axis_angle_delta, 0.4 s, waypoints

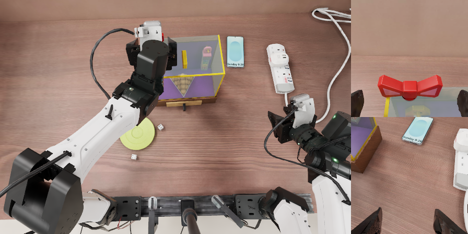R 273 -277 149, 77 24 -58, 29 -96 -1, 44. L 463 95 246, 93 4 -36, 4 -100 -1, 86. Camera 63 33 785, 30 0 -95, -1 -100 -1

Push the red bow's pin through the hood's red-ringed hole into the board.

right position: 0.0 0.1 0.0; rotation: -0.72 -0.30 -0.62 0.5; gripper: 4.5
left position: -2.3 0.1 1.5; rotation: -0.35 -0.60 0.72 1.5; gripper: 8.8
